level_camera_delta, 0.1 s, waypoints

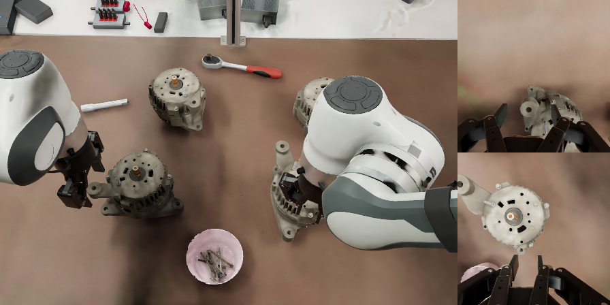R 154 748 337, 1 100 0, 90 -1 -43, 35. L -277 754 396, 0 100 0, 16 0 99, 76. Camera 911, 0 84 54, 100 0 0

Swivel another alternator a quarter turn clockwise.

R505511505501500500478 L501501500500501500458
